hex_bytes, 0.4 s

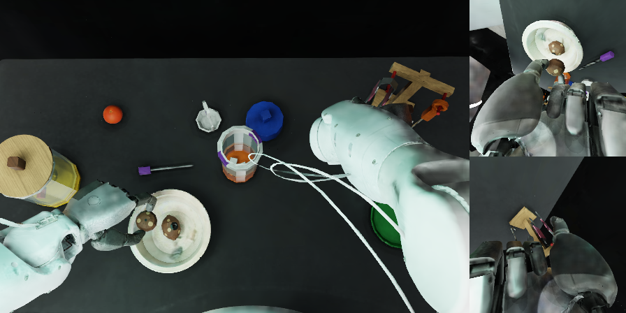R 276 802 292, -3 91 42, -96 -15 25, 60, tips -60 -56 201, -57 -128 201, -26 -72 102, -8 -80 92, 10 -87 83. L -177 828 78, 34 94 -9, 24 0 97, 34, tips -46 76 194, -46 122 194, -23 77 100, -6 82 91, 13 89 80. Camera 951, 0 97 24, 100 0 0

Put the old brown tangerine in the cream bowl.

80080080080080080058E8008008008008008008008008008008008008008008008657FC90A800800800FFF800800800800800800800800800800800800800800800
